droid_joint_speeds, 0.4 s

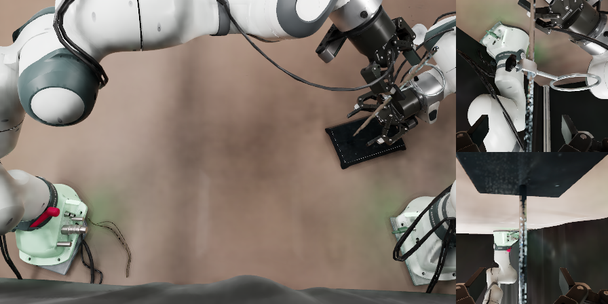R joints 0 16 0 -151 58 97 10, 222 -306 127, -49 84 -22, -86 -50 1, 88. L joints -49 43 -29 -65 -34 134 -109, 222 -320 390, -42 -72 -56, 87 -49 -3, 88. Camera -152 21 1023, 32 2 -95, 4 -100 -1

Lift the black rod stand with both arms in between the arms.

[0.04, 0.00, -0.03, 0.00, 0.01, 0.00, 0.00, 0.00, 0.01, 0.01, -0.01, 0.02, 0.02, -0.01, -0.02, 0.00]
